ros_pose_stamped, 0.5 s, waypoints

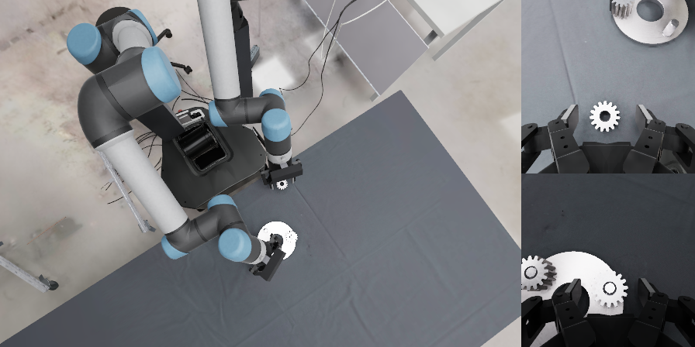R 907 -123 37, 42 19 -89, 41 -91 0, 65. L 713 45 64, 43 -13 -90, -28 -96 1, 65. Camera 769 -83 926, -14 9 -99, 55 83 0
right_pose: {position: {x: 0.9072, y: -0.1233, z: 0.0375}, orientation: {x: -0.950, y: -0.203, z: -0.230, w: 0.050}}
right_gripper: {position: 0.0652}
left_pose: {position: {x: 0.7129, y: 0.0452, z: 0.0635}, orientation: {x: 0.964, y: -0.137, z: 0.226, w: 0.036}}
left_gripper: {position: 0.0648}

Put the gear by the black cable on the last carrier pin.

right_pose: {position: {x: 0.8996, y: -0.1353, z: 0.0846}, orientation: {x: -0.950, y: -0.206, z: -0.230, w: 0.051}}
right_gripper: {position: 0.0653}
left_pose: {position: {x: 0.7125, y: 0.0477, z: 0.0363}, orientation: {x: 0.964, y: -0.136, z: 0.225, w: 0.035}}
left_gripper: {position: 0.0647}
